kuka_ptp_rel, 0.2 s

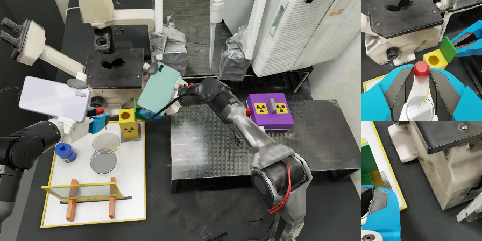R joints 20 108 -93 44 47 71, 470 30 124, 35 59 -73, 86 -50 0, 0. L joints -8 74 -80 -11 52 152, 409 155 225, 67 -30 -68, -40 -92 1, 21. Camera -3 10 856, 50 -12 -86, -14 -99 6

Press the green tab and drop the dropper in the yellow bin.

L: PTP_REL {A1 0.24, A2 -0.12, A3 0.21, A4 -0.32, A5 -0.08, A6 0.46}
L: GRIP(14.6)
